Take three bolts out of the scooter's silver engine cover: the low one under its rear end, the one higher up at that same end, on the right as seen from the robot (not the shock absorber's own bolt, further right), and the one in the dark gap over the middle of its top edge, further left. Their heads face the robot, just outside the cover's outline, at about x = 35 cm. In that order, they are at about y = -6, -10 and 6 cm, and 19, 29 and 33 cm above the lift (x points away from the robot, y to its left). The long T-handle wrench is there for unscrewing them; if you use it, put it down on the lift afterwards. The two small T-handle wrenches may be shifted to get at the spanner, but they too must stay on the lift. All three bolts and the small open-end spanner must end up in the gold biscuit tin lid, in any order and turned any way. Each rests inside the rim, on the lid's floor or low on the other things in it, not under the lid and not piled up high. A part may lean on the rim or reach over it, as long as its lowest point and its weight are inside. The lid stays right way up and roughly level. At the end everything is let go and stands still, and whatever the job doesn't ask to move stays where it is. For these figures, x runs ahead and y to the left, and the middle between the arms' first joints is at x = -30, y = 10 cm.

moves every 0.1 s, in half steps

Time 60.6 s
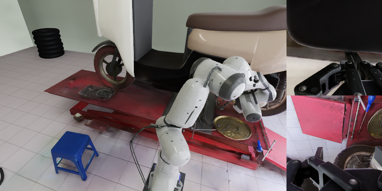C532 R726627396517587546407498538089e657587262 L675643497538504593592490463008e567570395

L500500500497500492492
L500500500505500510514
L500500500510500525505
L500500500512502528500
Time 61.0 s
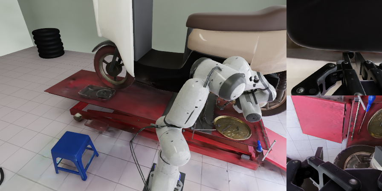C532 R726627396517587546407498538089e657587262 L675643497538504593593494463015e567570395

L500500500511500524495
L500500500506500517500
L499500499505500513500
L499500499495500490487
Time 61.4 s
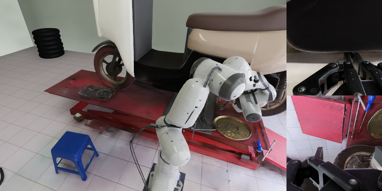C532 R726627396517587546407498538089e657587262 L675643498538503593593500462011e567570395

L499500499487498469487
L500500500488498472490
L500500500492500482492
L500500500495500490492
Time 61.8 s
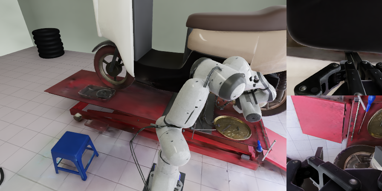C532 R726627396517587546407498538089e657587262 L675643497538503593592489463008e567570395

L500500500497500494492
hold
L500500500505500513514
L500500500511500526500
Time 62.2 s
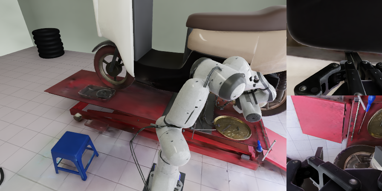C532 R726627396517587546407498538089e657587262 L675643497538503593592491463013e567570395

L500500500511500529500
L500500500510500525494
L500500500508500521490
L499500501506500517493
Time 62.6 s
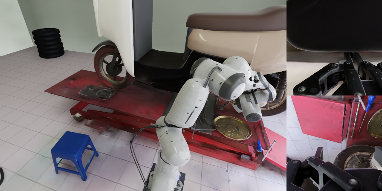C532 R726627396517587546407498538089e657587262 L675643497538503593593499462011e567570395

L497502500497500494488
L499502499489498474488
L500500500489498474491
L500500500494500483491
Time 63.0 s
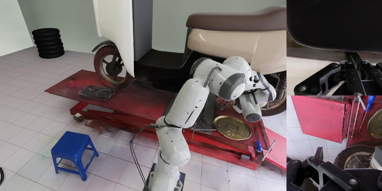C532 R726627396517587546407498538089e657587262 L675643497538503593592489463008e567570395

L500500500497500492491
hold
L499500499505500513514
L499500499510500528500
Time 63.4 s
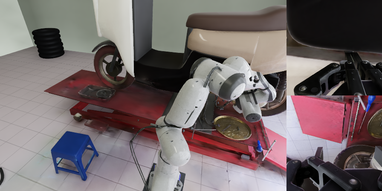C532 R726627396517587546407498538089e657587262 L675643497538503593592491463013e567570395

L499500499513500531500
L499500499510500525494
L500500497508500521490
L499500499506500517493
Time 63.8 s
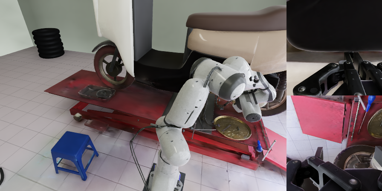C532 R726627396517587546407498538089e657587262 L675643497538503593593499462012e567570395

L499500499497500494488
L499502499489498474487
L499502499489498474491
L499500499494500483491
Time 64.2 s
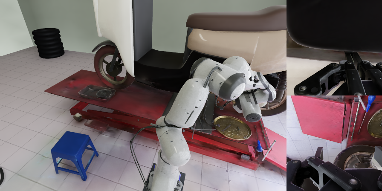C532 R726627396517587546407498538089e657587262 L675643497538503593592490463009e567570395

L499500499497500492491
hold
L499500499505500513514
L500500500511500529500
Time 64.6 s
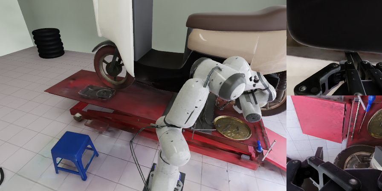C532 R726627396517587546407498538089e657587262 L675643497538503592592491463013e567570395

L500500500513500531500
L500500500510500525494
L500500500508500521489
L497500500506500517492
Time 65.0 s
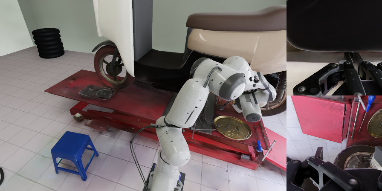C532 R726627396517587546407498538089e657587262 L675643497538503592593499462012e567570395

L497500500497498494488
L497502500490498475488
L499500499489498476491
L499500499494498486491
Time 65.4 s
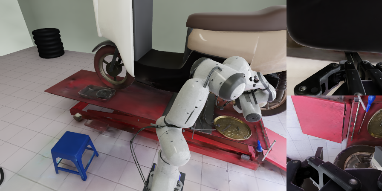C532 R726627396517587546407498538089e657587262 L675643497538503592592490463009e567570395

L499500499497500494491
hold
L499500499505500513514
L499500499511500529500
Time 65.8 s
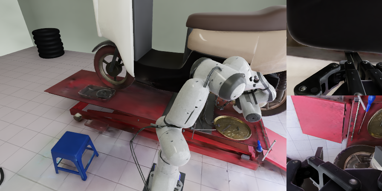C532 R726627396517587546407498538089e657587262 L675643497538503592592491463013e567570395

L499500499513500531500
L499500499511500526494
L501500499508500521489
L499502499506500517492
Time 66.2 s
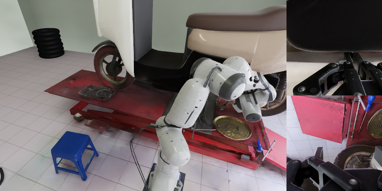C532 R726627396517587546407498538089e657587262 L675643497538503592592499462012e567570395

L497502500497498494488
L499502499489498476488
L499500499489498476491
L499500499494498486491
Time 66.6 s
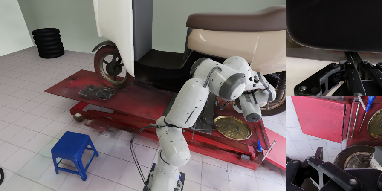C532 R726627396517587546407498538089e657587262 L675643497538503592592490463009e567570395

L499500499497500494491
hold
L499500499505500513514
L499500499511500529500
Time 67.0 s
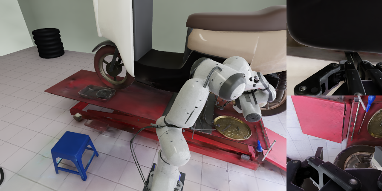C532 R726627396517587546407498538089e657587262 L675643497538503592592491462013e567570395

L499500499513500531500
L499500499510500525494
L500500497508500521489
L499500499506500517493
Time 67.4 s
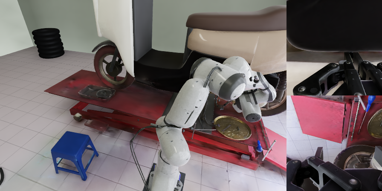C532 R726627396517587546407498538089e657587262 L675643497538503592592499462011e567570395

L499500499498498496488
L499502499489498476488
L499502499489498476490
L499500499492498482491
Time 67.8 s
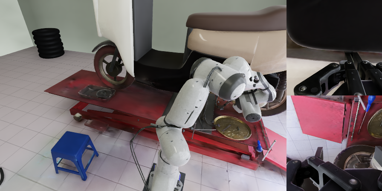C532 R726627396517587546407498538089e657587262 L675643497538503592592491462009e567570395

L499500499495498490491
L499500499497500494491
L499500499505500513514
L499500499510500528500
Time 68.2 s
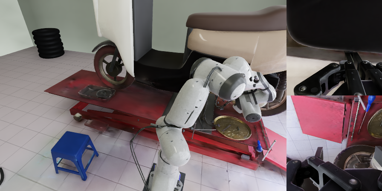C532 R726627396517587546407498538089e657587262 L675643497538503592592491462013e567570395

L499500499511500529500
L499500499510500525494
L500500497508500518489
L500500497506500514492
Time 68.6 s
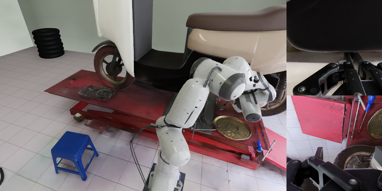C532 R726627396517587546407498538089e657587262 L675643497538503593593500462012e567570395

L500500497497500492487
L500500497488498472488
L500502497489498474491
L500502497492498482491
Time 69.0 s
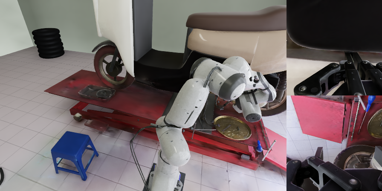C532 R726627396517587546407498538089e657587262 L675643497538503592592492463009e567570395

L499500499494500489491
L499500499497500492491
L499500499503500508514
L499500499510500525500
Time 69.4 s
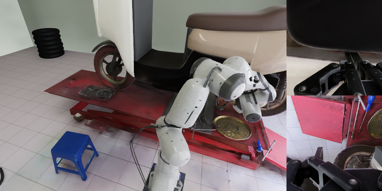C532 R726627396517587546407498538089e657587262 L675643497538503592592491463013e567570395

L499500499511500526500
L499500499508500524494
L500500497506500517489
L500502497505500513493
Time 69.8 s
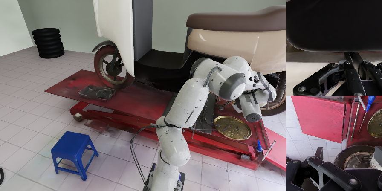C532 R726627396517587546407498538089e657587262 L675643497538503593593500462012e567570395

L500502497495500490488
L500502497488498472488
L500502497488498472491
L499502499491498481491
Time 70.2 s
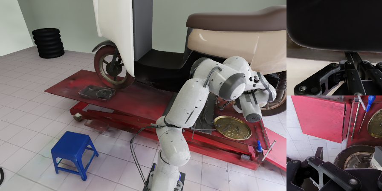C532 R726627396517587546407498538089e657587262 L675643497538503593592491463009e567570395

L499500499494500489491
L499500499497500492491
L499500499503500508514
L499500499511500526500
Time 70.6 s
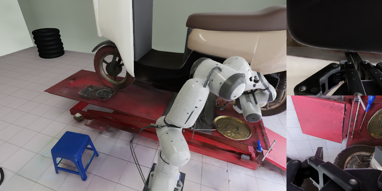C532 R726627396517587546407498538089e657587262 L675643497538503593592491463013e567570395

L499500499511500529500
L499500499509500522494
L500500497506500517489
L499500499505500513493
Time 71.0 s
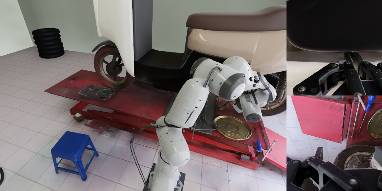C532 R726627396517587546407498538089e657587262 L675643497538503593593498462012e567570394

L499500499497500492488
L499500499489498474488
L499500499489498474491
L499500499492500482491
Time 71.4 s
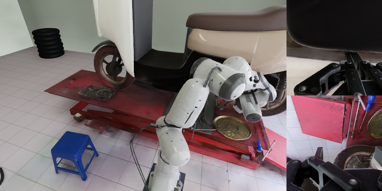C532 R726627396517587546407498538089e657587262 L675643497538504593592490463009e567570394

L499500499495500490491
L499500499497500492491
L499500499505500510514
L499500499511502526500
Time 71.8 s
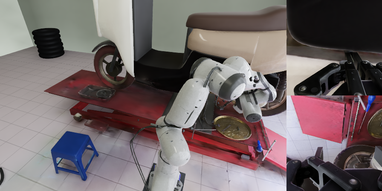C532 R726627396517587546407498538089e657587262 L675643497538504593592490463013e567570394

L499500499511502529500
L499500499509502522494
L499500499506500517490
L499502499505500513493
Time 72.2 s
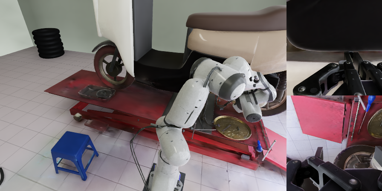C532 R726627396517587546407498538089e657587262 L675643497538503593593499462012e567570394

L499500499497500492488
L499502499488500472487
L499502499488500472491
L499502499491500481491
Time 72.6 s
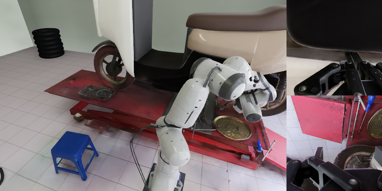C532 R726627396517587546407498538089e657587262 L675643497538503593592490463008e567570394

L499500499495500490491
L499500499497500492491
L499500499497500494491
L499500499505500510514
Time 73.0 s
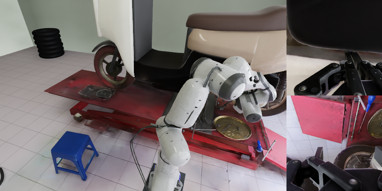C532 R726627396517587546407498538089e657587262 L675643497538504593592489463008e567570394

L499500499511502526500
L499500499511502529500
L499500499510500525494
L499500499506500517490
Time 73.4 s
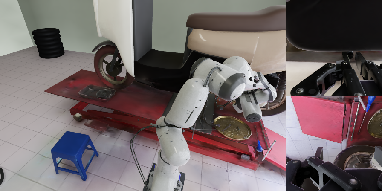C532 R726627396517587546407498538089e657587262 L675643497538503593593500462015e567570394

L499502499503500511493
L499502499495500487488
L499502499487498467488
L499502499486500468491
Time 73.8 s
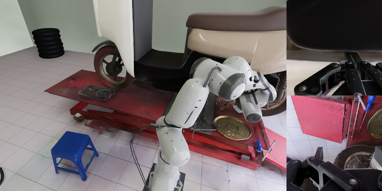C532 R726627396517587546407498538089e657587262 L675643497538503593593494463008e567570394

L499502499491500478492
L499500499495500487492
L499500499498500493492
L499500499503500511514
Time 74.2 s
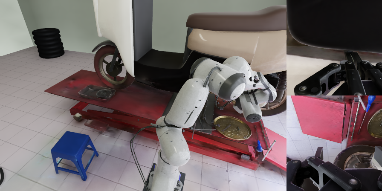C532 R726627396517587546407498538089e657587262 L675643497538504593592488463008e567570394

L499500499511502526500
L499500499511502529500
L499500499511502526494
L500500497508500518490
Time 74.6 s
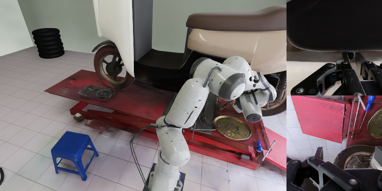C532 R726627396517587546407498538089e657587262 L675643497538503593593500462015e567570394

L499502499505500513493
L499502499495500487488
L499502499484498464488
L500502497486500465491
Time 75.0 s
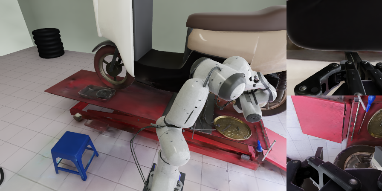C532 R726627396517587546407498538089e657587262 L675643497537504593593493463008e567570394

L500502497491500478492
L499500499495500487492
L499502499497500492492
L499500499505500510514
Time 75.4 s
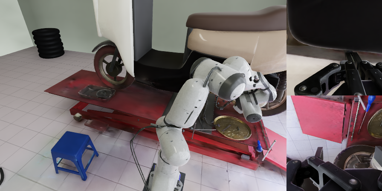C532 R726627396517587546407498538089e657587262 L675643497537504593592488463008e567570394

L499500499511502526505
L499500499513502531500
L499500499511502529495
L499500499508502521500
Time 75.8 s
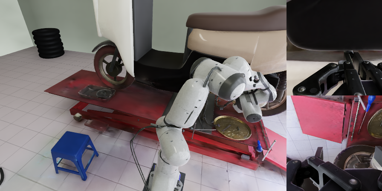C532 R726627396517587546407498538089e657587262 L675643496537504593593500462012e567570394

L499500499505500513500
L499500499495500487487
L499500499484498464487
L499500499486500465491
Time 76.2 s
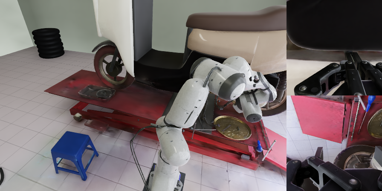C532 R726627396517587546407498538089e657587262 L675643496537504593593494463008e567570394

L499500499490500475492
L499500499495500487492
L500500500497500492492
hold
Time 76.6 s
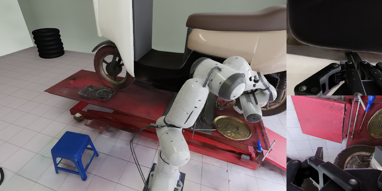C532 R726627396517587546407498538089e657587262 L675643496537504593592487463008e567570394

hold
L495500490
L492500482
L484500464
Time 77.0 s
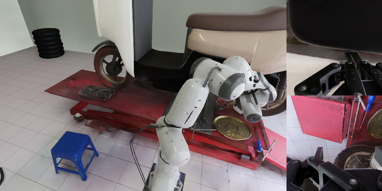C532 R726627396517587546407498538089e657587262 L675643496537504593592485463008e566569394

L478500444
L466500419
L458500401
L455498393
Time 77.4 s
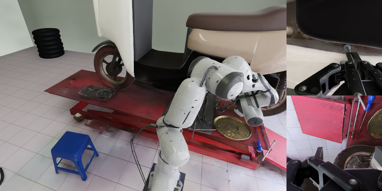C532 R726627396517587546407498538089e657587262 L672644488538504593592484463008e563567392

L450498392
L451510403500500508492
L451526414499500516492
L455532428499498521492
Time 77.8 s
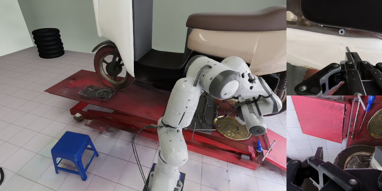C532 R726627396517587546407498538089e657587262 L668649473539508592591486462008e558565389

L465548449498498528492
L479562464499500534492
L486558479499502534492
L498572490496504537492
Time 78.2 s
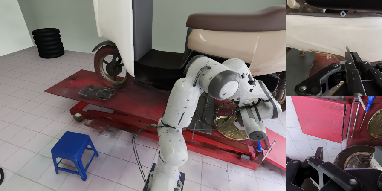C532 R726627396517587546407498538089e657587262 L665657468538515591593497462008e558565388

L507584495495504538492
L511582502494504536492
L517588511493506537492
L523592519492506536492
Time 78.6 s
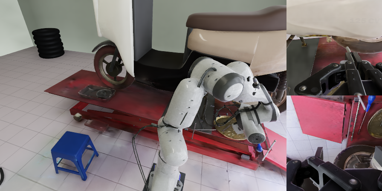C532 R726627396517587546407498538089e657587262 L665670466537525589591510459008e563567388

L525592523492506536492
L528594529493508534492
L531596528493508534492
L531596531494508533492
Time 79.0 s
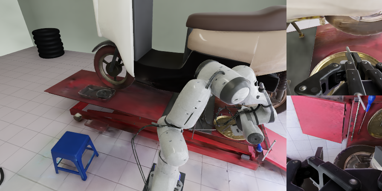C532 R726627396517587546407498538089e657587262 L666683468536534587587522456008e571572390

L532598533494508530492
L533598535496510528492
L533596535494510527492
L533596538497510524492
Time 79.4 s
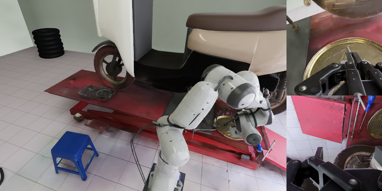C532 R726627396517587546407498538089e657587262 L669697471534542584582530452008e579578393

L533590538497508521492
L530580536498508517492
L528570531498508514492
L525548523500508511492
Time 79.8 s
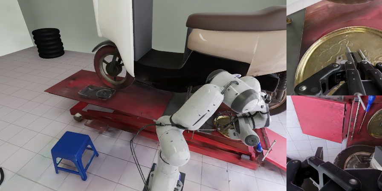C532 R726627396517587546407498538089e657587262 L670708475532546583580534450008e586585396

L524538522500508508492
L522530520502508507492
L521528519502508507492
L518526519502506507492
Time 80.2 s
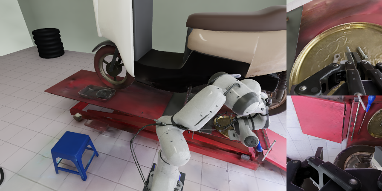C532 R726627396517587546407498538089e657587262 L672713476532546583579535450008e589589397

L519526518500506506492
L518524516500506506492
L518524516500506506492
L515522516502506504492
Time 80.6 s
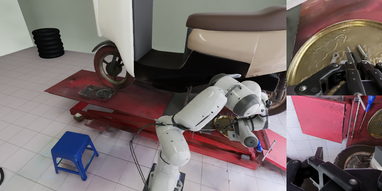C532 R726627396517587546407498538089e657587262 L672716478532547583579536450008e591591398

L515518514502506504492
L513512512502508504492
L515508511502508504492
L513504509500506503492
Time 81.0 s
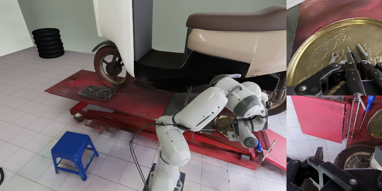C532 R726627396517587546407498538089e657587262 L673717478532547583578536449008e592592398

L513504509500506503492
L512504508500506503492
L509504508500506503492
L506504505
